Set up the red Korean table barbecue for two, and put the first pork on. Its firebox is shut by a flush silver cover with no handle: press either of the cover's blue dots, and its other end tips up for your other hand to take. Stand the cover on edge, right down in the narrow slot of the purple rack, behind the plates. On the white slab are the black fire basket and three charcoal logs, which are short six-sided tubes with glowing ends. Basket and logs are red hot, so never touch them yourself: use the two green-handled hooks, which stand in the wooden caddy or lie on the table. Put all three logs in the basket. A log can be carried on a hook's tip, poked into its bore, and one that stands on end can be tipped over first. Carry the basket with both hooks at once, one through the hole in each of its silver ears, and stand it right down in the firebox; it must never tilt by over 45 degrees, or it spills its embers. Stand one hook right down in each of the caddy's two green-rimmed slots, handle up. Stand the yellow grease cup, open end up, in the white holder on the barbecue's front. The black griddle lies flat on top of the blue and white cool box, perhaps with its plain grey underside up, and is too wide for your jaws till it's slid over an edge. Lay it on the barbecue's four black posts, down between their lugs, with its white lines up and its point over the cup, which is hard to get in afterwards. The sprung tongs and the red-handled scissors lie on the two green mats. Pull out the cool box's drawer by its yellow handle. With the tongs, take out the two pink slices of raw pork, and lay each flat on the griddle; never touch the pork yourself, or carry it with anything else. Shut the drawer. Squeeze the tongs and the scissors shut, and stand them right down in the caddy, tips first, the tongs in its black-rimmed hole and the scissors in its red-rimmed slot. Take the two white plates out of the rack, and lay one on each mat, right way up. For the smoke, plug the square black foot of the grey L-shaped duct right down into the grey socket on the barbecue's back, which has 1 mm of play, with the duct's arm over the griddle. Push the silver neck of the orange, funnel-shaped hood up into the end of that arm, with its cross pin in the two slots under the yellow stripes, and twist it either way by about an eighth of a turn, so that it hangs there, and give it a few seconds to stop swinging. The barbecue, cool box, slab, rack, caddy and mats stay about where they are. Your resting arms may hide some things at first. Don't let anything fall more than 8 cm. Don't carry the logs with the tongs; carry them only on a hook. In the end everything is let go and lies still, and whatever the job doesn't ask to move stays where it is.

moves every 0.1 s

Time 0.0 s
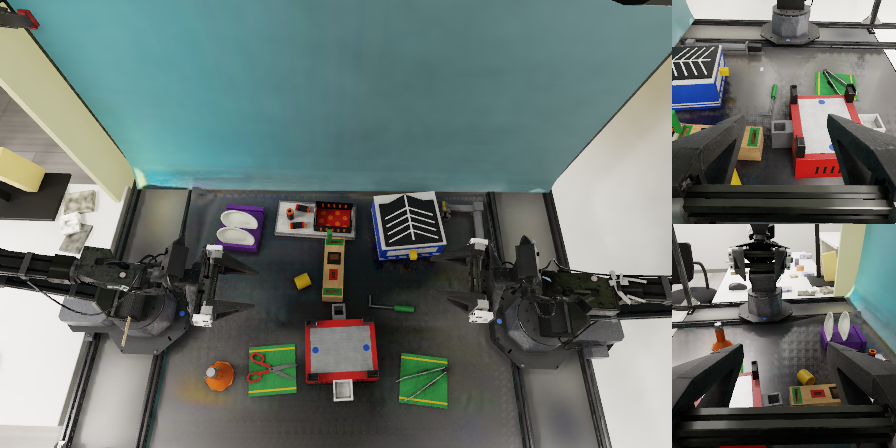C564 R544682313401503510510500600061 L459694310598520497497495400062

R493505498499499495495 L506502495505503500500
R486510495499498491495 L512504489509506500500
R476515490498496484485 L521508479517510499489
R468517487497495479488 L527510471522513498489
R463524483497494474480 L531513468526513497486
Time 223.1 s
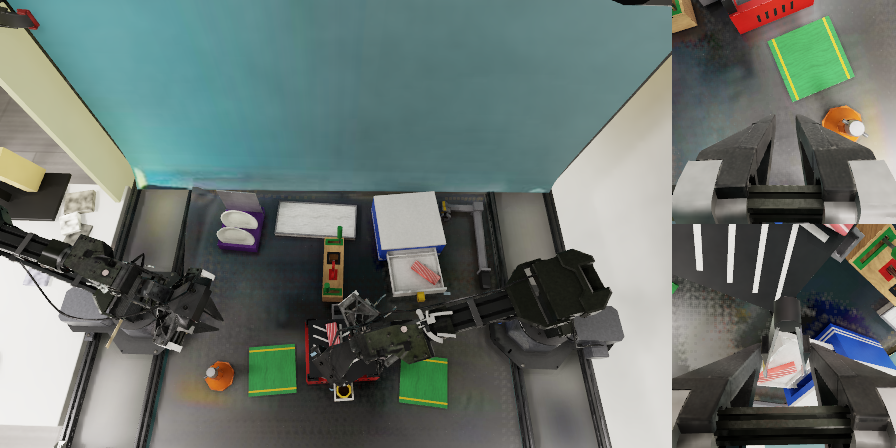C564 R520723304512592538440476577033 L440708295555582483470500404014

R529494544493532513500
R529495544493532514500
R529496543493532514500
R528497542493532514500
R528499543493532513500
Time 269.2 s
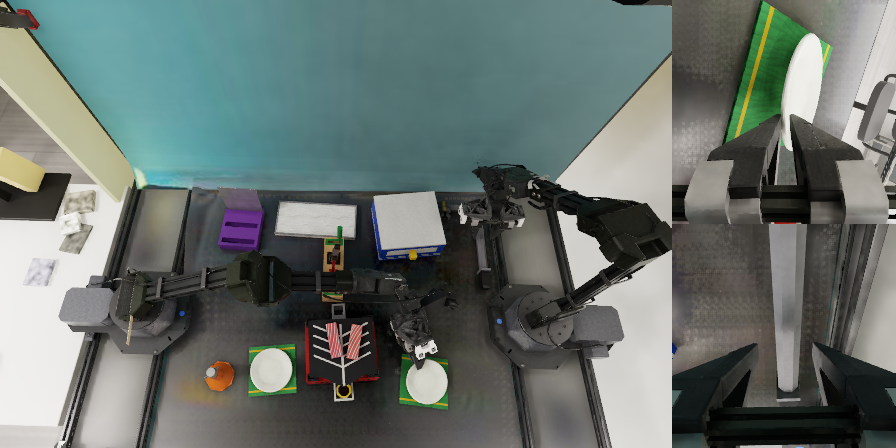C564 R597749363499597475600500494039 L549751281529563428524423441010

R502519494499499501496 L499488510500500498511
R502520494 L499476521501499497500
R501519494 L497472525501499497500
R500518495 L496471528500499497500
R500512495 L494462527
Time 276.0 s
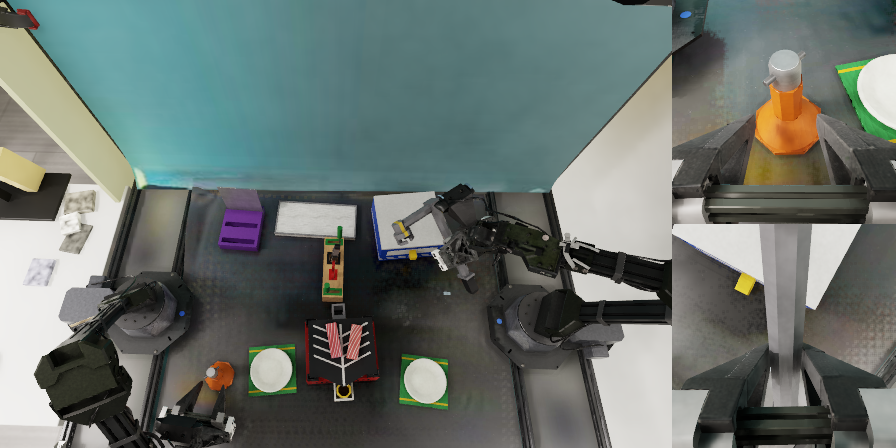C564 R563718344478592533581499558019 L429746270512541591599501486046

R451505499513479515490
R449504495512478514490
R447501491511477515490
R446499486510477515490
R445496483510477515490
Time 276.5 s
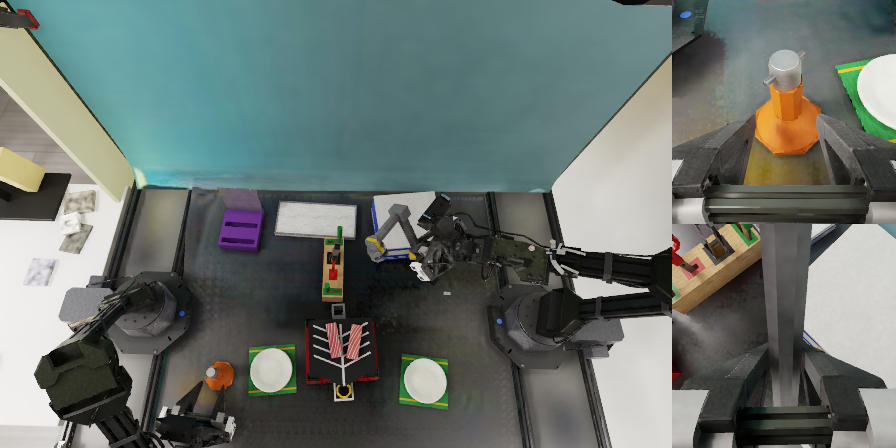C564 R543716342448577536562504579019 L429746270512541591599501486046

R445495477509477515490
R446494474509477515490
R447491469508477516490
R447488466508477517490
R448485462508477519490
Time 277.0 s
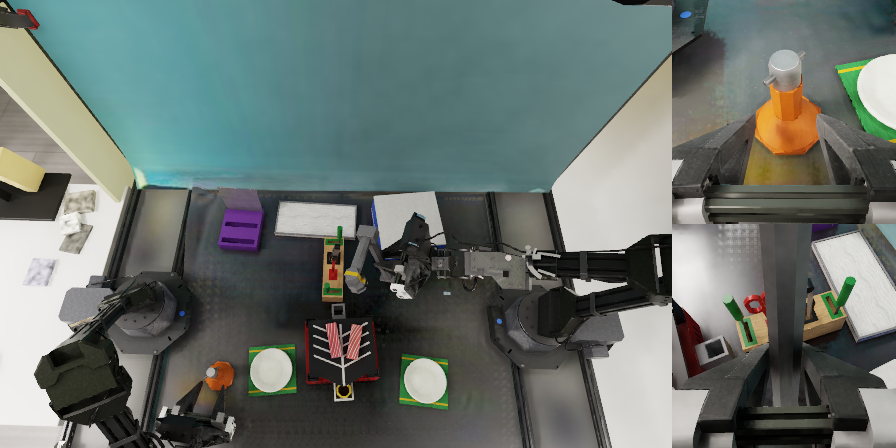C564 R521712332422558524532504595019 L429746270512541591599501486046

R448481459507477520490
R451479457505479521490
R456481457503480520490
R465490463502483516490
R473499471502487513490
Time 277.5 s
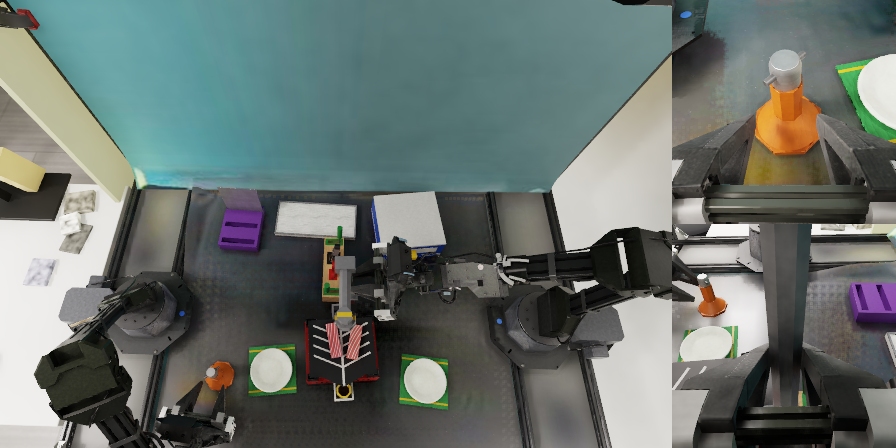C564 R501705315405531499499500600019 L429746270512541591599501486046

R483511482501492508490
R490520490500496504490
R495516495
R498511497
R500506496
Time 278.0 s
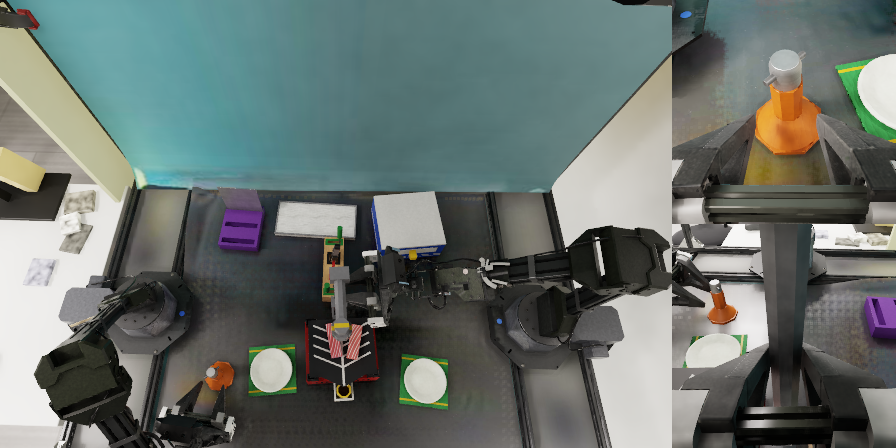C564 R498709313403526496495499600019 L429746270512541591599501486046

R501506496
R501506496
R501506496
R501506497
R501504498
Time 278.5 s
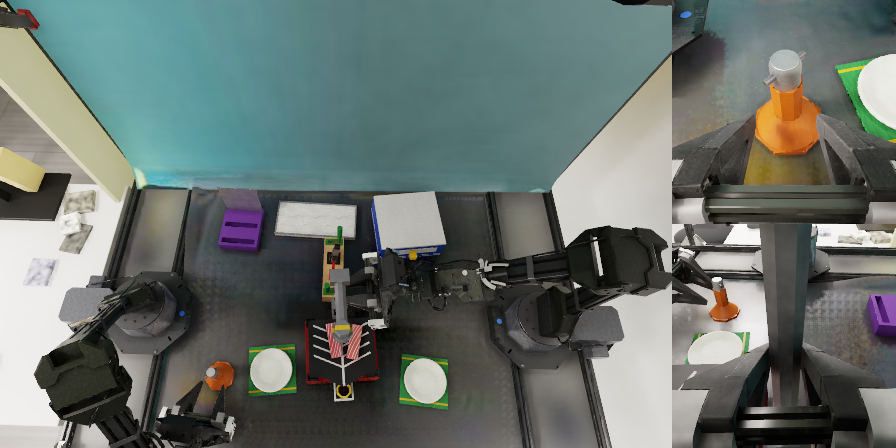C564 R498710312404526495495499600019 L429746270512541591599501486046

hold
hold
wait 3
R500503500
R500505500
R500505500
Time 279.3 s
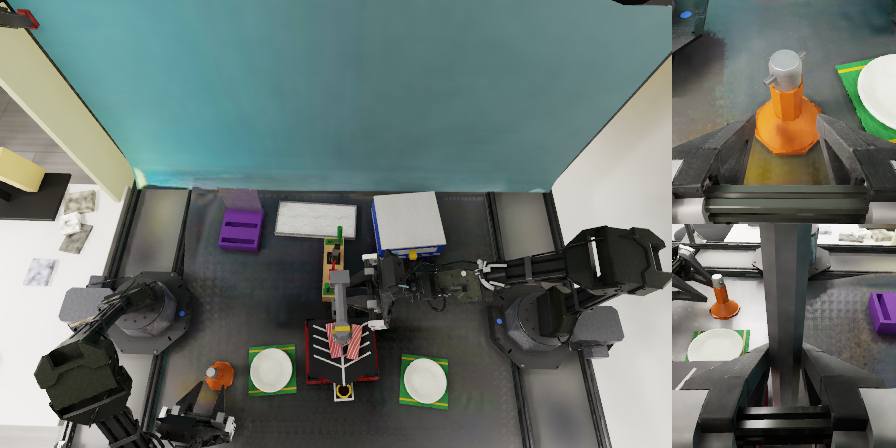C564 R498711312404526495494499600019 L429746270512541591599501486046

R500506500
R499508499
R500506500
R500507500
R500508500
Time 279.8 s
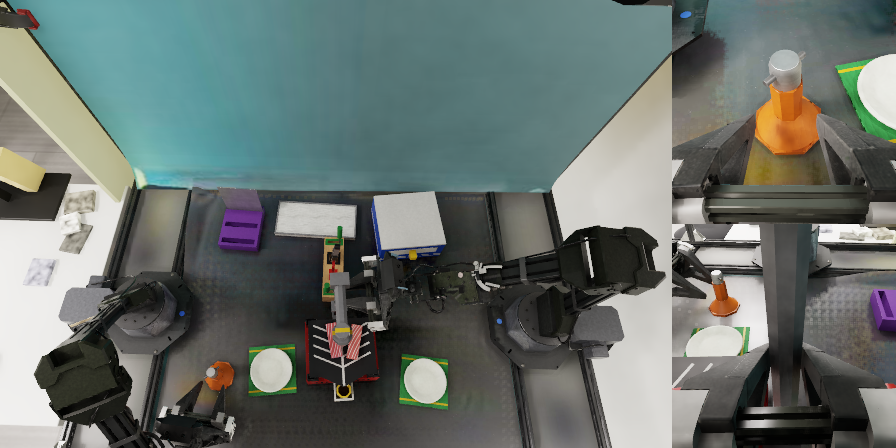C564 R498714311404526495494499600019 L429746270512541591599501486046

R500508501
R501508500
R501509500
R501507500
R500507501
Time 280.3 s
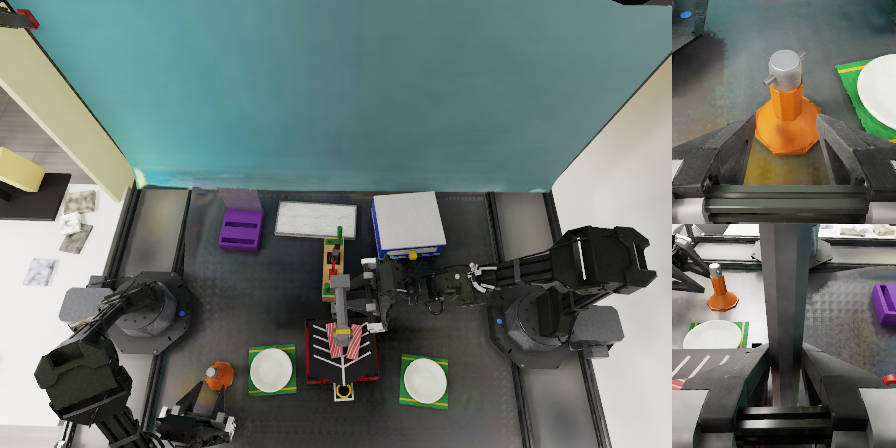C564 R498717311404526495494499600019 L429746270512541591599501486046

R500509501
R500507501
R500508500
R501508500
R501507500
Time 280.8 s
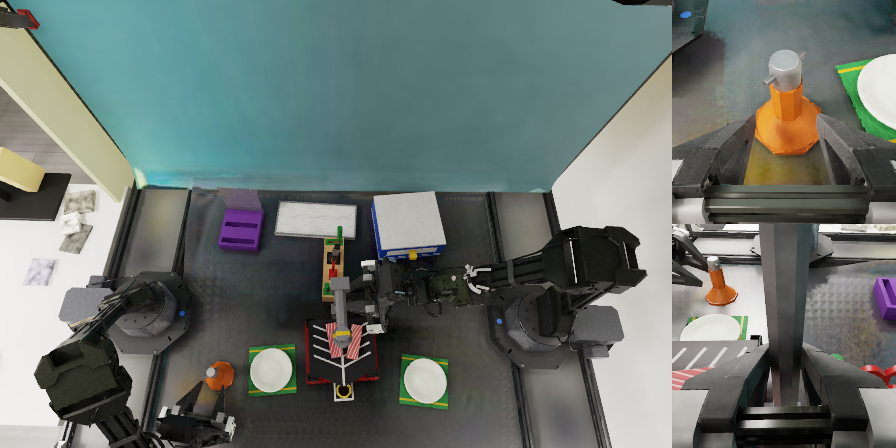C564 R498721311404526495494499600019 L429746270512541591599501486046

R500507501
R500507500
R500506500
R501508500
R501508500
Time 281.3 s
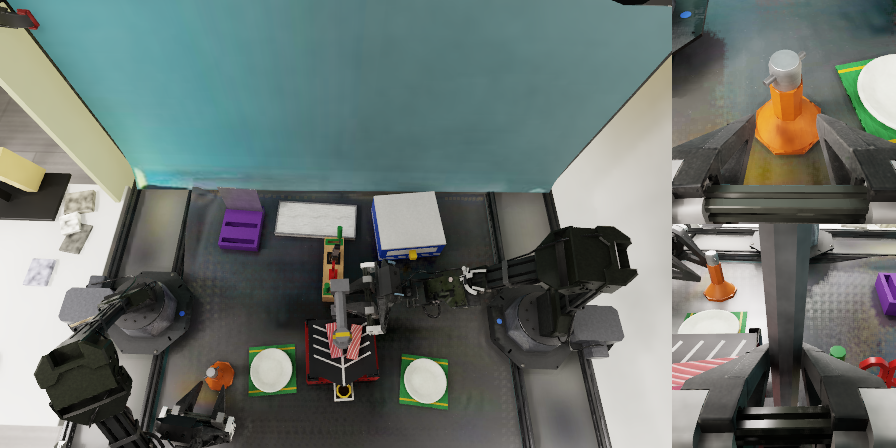C564 R498723311403526495494499600019 L429746270512541591599501486046

R501507501
R500500500
R500500500500500500490
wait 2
R500499501500500500522 L502504506499499500500
R501502500500500499522 L504507512499497500500
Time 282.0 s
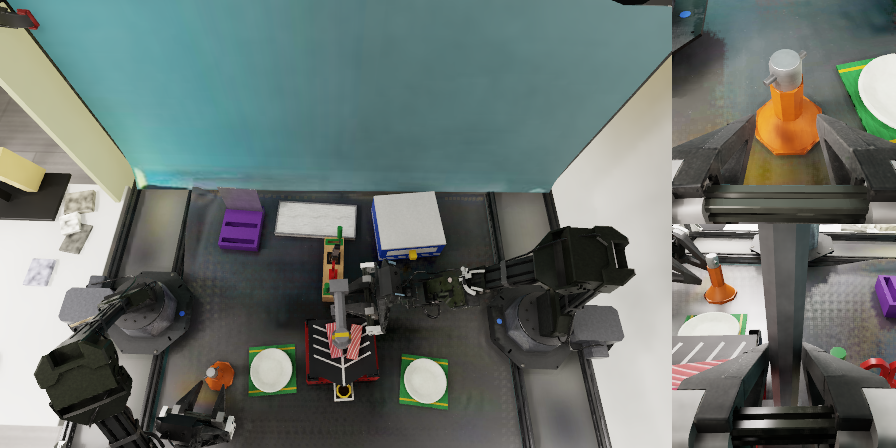C564 R498723311403525495494499600030 L429747270512541590599501486046

R511493502500500501518 L504508516
R522487503501500502500 L504507517
R528482506501501501500 L504506516
R529483509501503499500 L504505514
R525482515502507494500 L503503510
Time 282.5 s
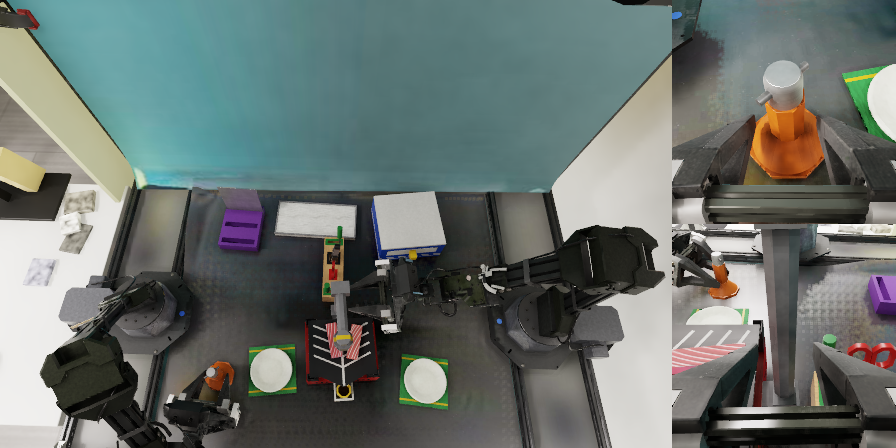C564 R507719312404526496495497600040 L430750276511541591599501488046

R521479520503510490500 L503500505
R533477521503512482500 L502499502
R547477520502513477500 L501499501
R560477515500512476500 L502499502
R566479510498510476500 L502499501
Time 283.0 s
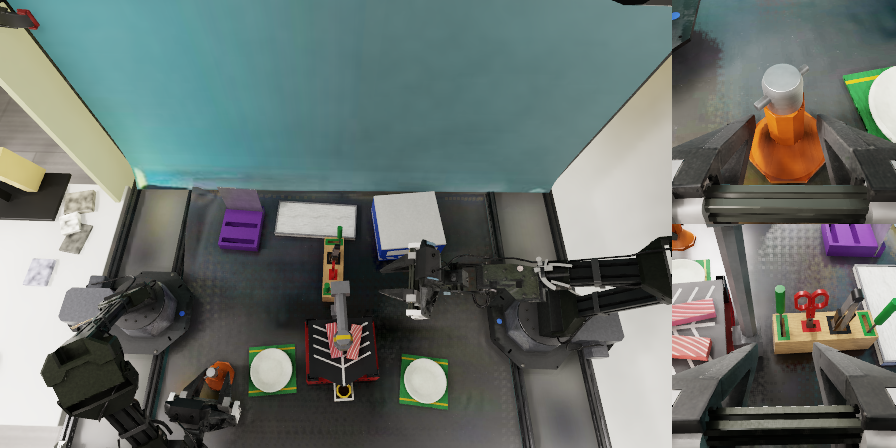C564 R526711320417554513511493599040 L430751277510541591599501488046

R569484500495506477500 L502499501499499499460
R569487493493505478500 L501499500499500499460
R564490490493502481500 L500490500499500499468
R559492488494501484500 L500480499499500499478
R544496490495500487500 L500477500500500500478
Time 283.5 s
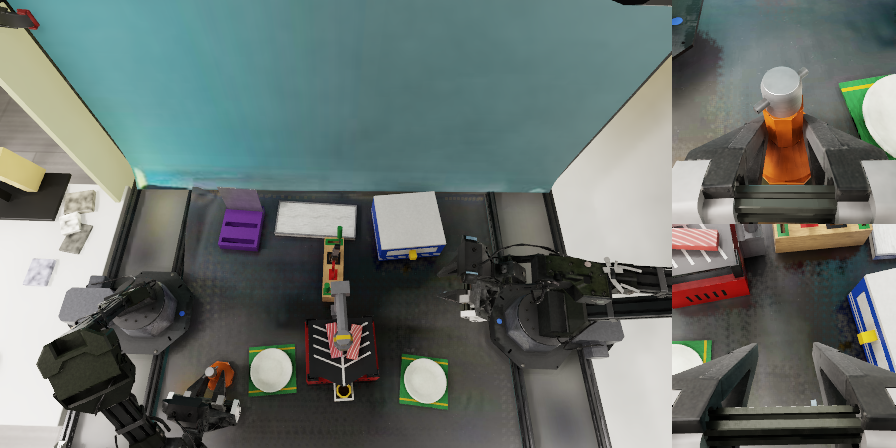C564 R555708316437577510513498599040 L431747277511543590599499489023

R533501492496500489500 L500480502502500501478
R517500496497500494500 L500488501
R506498499 L500494501
R500498501 L500498501
R498499502
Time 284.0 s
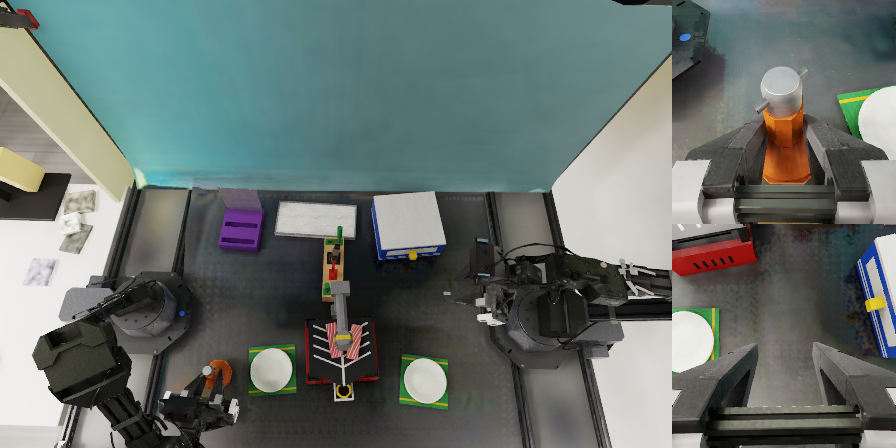C564 R562708313442581507512500599040 L431743277510542590599499489023

R498498502
R498498502
R499499501
hold
R498498501
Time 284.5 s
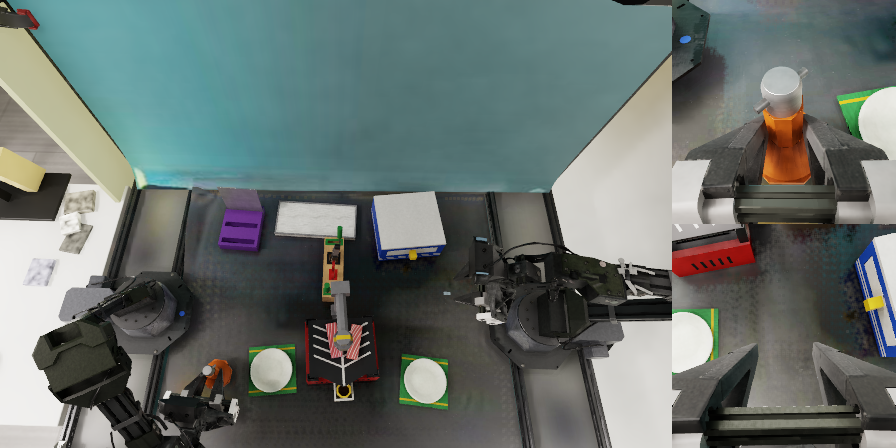C564 R562708314442581507512500599040 L431743277510541590599500489023

hold
hold
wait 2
L507495494496502499490
L513489489492503498490
L526480483487506496490
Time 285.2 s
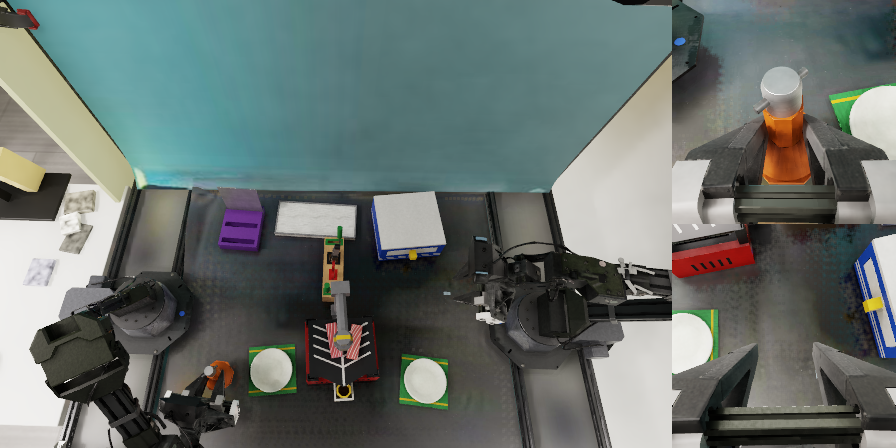C564 R561707314442581507512500599040 L433740276513545588599499486023

L536474478484508494490
L548466477484511493490
L555461479485514493490
L561461486491517494490
L565463491496519495490
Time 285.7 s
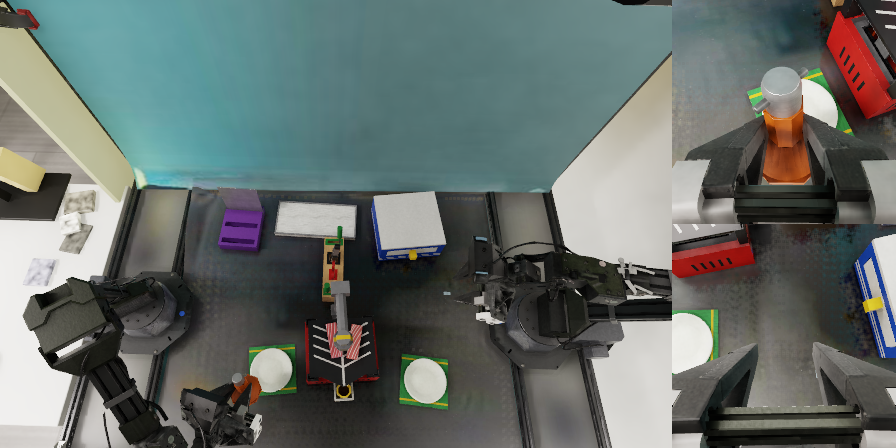C564 R561707314442581507512500599040 L454726269532558575594490467023

L569470499505521497490
L572475503510522497490
L569486506513521498490
L563496507515519500490
L551503506513515499490
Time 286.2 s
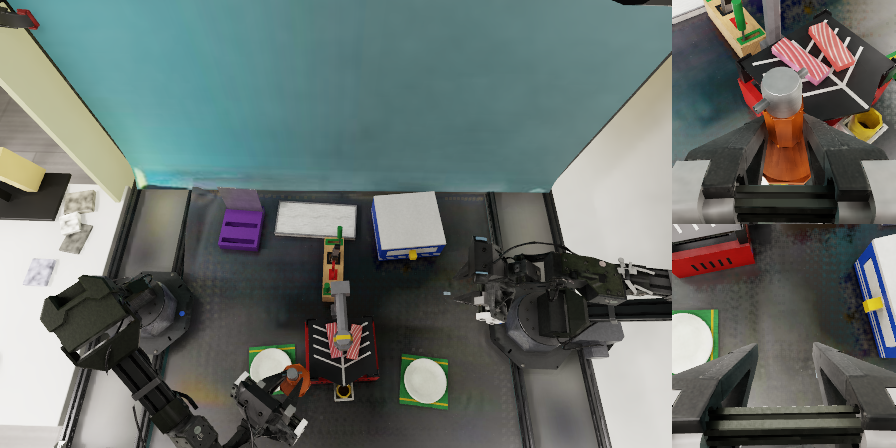C564 R561707314442581507512500599040 L481719273554546571580499440023

L541505504510512499490
L533504507505508498490
L530503512502505498490
L528502517
L527502520
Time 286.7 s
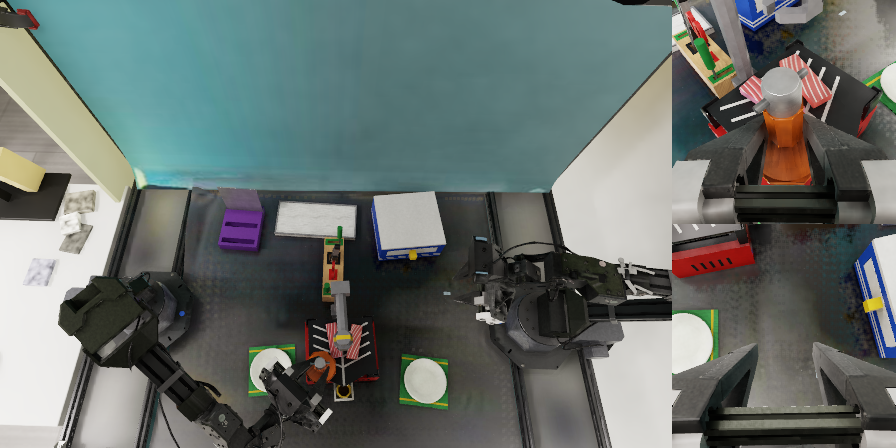C564 R561707314442581507512500599040 L493720279559541569575503434023

L526502520
L525503520
L524502518
L522502516
L516501508
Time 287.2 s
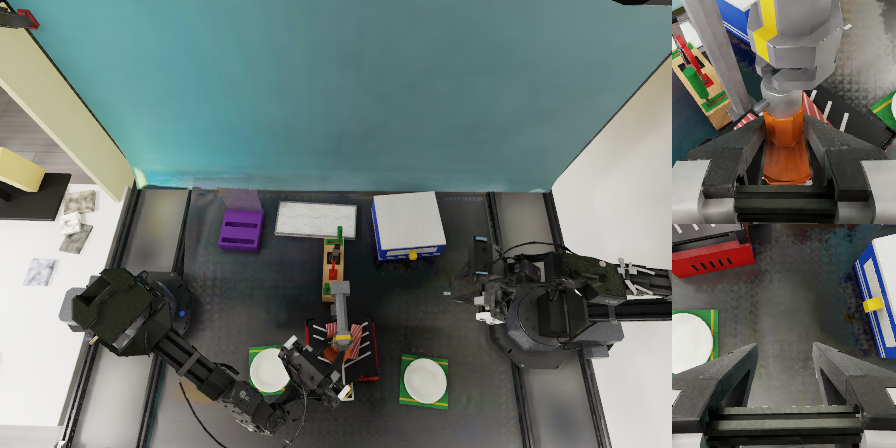C564 R561707314442581507512500599040 L501721288559541569575503434023

L511500501
L507499495
L506499493
L506499493
L506499493
